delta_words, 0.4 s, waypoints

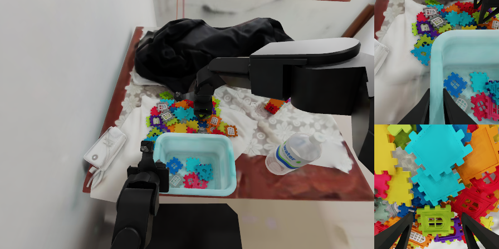R 62 568 389, -2 100 -1, -1 1 100, 66. L -89 489 146, 3 71 70, 100 0 -4, 16. Base. Camera 609, 1 87 50, 100 -1 0

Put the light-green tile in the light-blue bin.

R right 3 down 6 near 2 tipright 1 close 1 L tipaway 0 close 5 B500500500
